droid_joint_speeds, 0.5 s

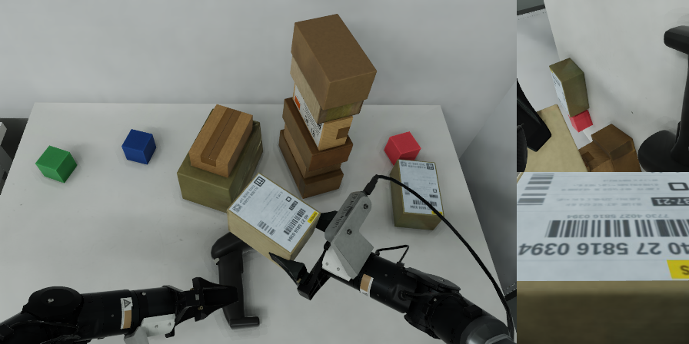R joints 18 74 -22 -59 -40 37, 263 -83 164, 56 75 -35, 81 -59 5, 80. L joints -31 69 -22 82 -37 45, 174 40 137, 26 -84 -47, 9 51 -86, 92. Camera -19 -9 779, 55 -3 -83, -1 -100 3

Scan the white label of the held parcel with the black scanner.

[-0.05, -0.04, 0.22, 0.47, 0.22, -0.63, 0.58, -0.73, -0.15, 0.01, -0.35, 1.05, -0.02, 0.00]
